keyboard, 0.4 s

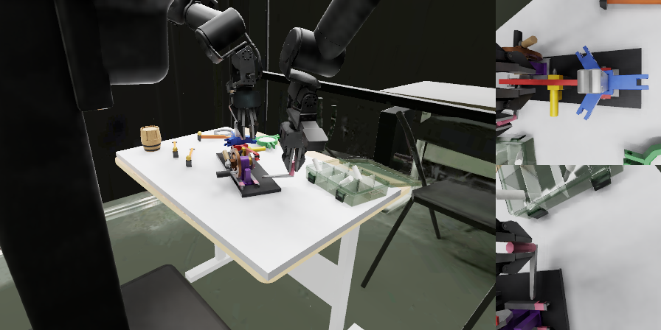R 120 340 787, -5 97 23, -99 -1 -17, 14. L -2 279 876, 7 97 -24, 95 1 30, 21. Camera 402, 0 40 92, 100 0 0

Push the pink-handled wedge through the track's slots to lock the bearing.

R> a5 f9 w6 i1 q5 x14
